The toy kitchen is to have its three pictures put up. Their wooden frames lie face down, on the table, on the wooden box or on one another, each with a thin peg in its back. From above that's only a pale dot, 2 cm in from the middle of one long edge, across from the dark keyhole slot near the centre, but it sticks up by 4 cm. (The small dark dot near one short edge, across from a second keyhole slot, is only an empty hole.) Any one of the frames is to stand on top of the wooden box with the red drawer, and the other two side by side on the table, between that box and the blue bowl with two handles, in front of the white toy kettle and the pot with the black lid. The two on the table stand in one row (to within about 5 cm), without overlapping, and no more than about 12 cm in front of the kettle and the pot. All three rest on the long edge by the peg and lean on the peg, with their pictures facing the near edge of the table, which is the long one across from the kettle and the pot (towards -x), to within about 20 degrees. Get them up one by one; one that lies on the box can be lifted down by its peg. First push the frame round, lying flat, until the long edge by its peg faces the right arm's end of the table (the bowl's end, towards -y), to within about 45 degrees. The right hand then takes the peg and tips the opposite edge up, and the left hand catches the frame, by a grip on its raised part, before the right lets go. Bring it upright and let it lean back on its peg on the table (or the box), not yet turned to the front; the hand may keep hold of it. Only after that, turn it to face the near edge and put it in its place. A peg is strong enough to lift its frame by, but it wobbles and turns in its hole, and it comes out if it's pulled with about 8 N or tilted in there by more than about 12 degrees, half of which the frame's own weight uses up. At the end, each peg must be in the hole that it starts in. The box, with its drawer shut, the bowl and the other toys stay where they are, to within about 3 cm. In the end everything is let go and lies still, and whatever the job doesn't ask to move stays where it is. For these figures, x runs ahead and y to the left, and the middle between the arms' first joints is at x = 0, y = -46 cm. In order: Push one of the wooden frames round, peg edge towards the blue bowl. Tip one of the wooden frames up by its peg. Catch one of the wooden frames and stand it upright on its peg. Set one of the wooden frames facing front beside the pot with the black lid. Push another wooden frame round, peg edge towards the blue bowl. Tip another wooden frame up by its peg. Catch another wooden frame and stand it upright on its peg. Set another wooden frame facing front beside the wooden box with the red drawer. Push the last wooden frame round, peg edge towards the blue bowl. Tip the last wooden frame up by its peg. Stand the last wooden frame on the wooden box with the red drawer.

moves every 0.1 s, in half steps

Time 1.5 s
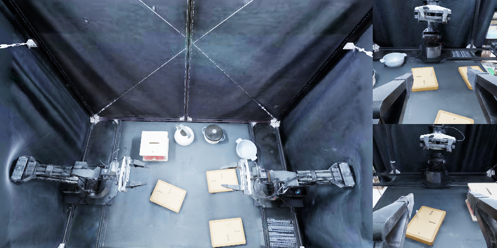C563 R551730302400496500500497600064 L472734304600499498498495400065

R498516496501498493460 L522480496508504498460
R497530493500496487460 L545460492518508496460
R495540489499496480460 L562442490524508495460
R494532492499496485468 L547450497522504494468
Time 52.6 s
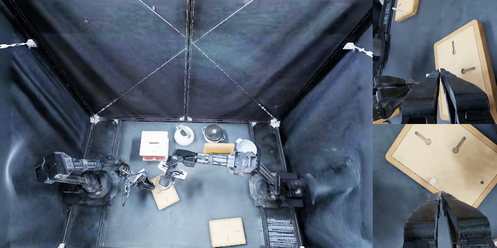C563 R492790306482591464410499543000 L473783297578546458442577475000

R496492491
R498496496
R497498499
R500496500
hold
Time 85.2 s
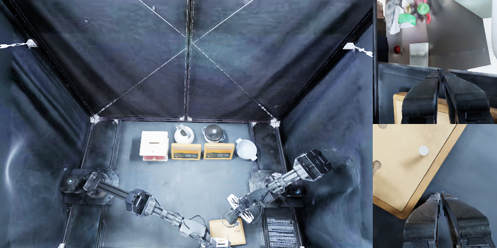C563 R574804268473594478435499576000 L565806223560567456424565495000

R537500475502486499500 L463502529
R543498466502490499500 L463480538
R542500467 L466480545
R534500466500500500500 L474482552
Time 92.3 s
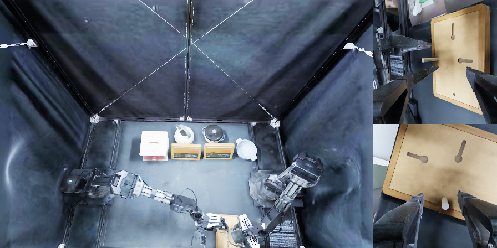C563 R576799244459590485468501595039 L558785249568560458435576501064

R506512513
R506510513
R507510514
R506508513
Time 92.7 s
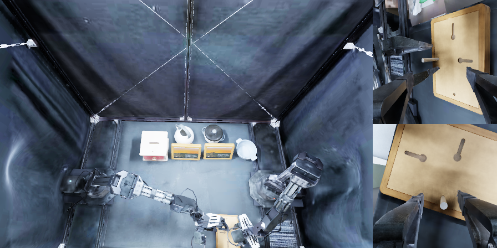C563 R577800245459590486468500595039 L558785249568560458435576501064

R504504509
R503504505
hold
hold
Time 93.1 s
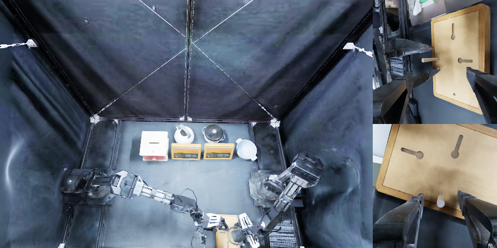C563 R577801246460590487468500595039 L558785249568560458435576501064

hold
hold
R500498500500500500461
R502500499499500498461
R499496498498500501475
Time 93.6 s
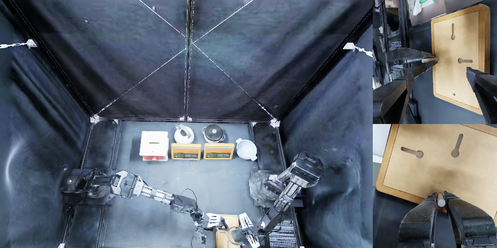C563 R577801246460591487468500595005 L558785249568560458435576501064

R500498500500500500495
hold
hold
hold
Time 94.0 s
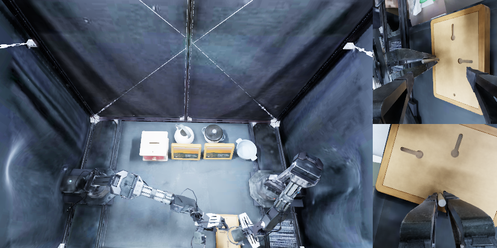C563 R577801246460591487468500595005 L558785249568560458435576501064

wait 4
R498498496
hold
R501496497499500512496
R505494496500500522496
R513498498503496530496
R517500503504492531496 L500500500
